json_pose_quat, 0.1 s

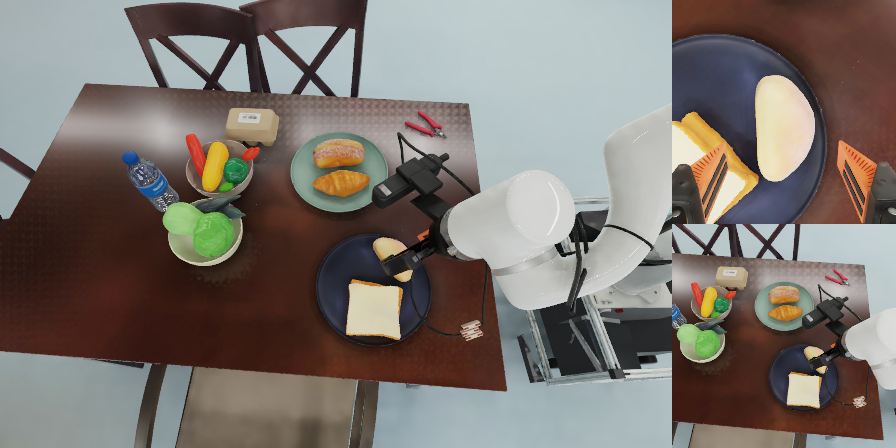R 689 14 91, 17 -25 -95, -84 -55 -1, 97. Camera 851 297 797, -2 -45 -89, -100 5 0
{"arm": {"position": [0.689, 0.014, 0.091], "rotation": [0.072, 0.869, -0.469, 0.138], "gripper": 0.097}}

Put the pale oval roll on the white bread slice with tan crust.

{"arm": {"position": [0.689, 0.015, 0.089], "rotation": [0.073, 0.869, -0.470, 0.136]}}
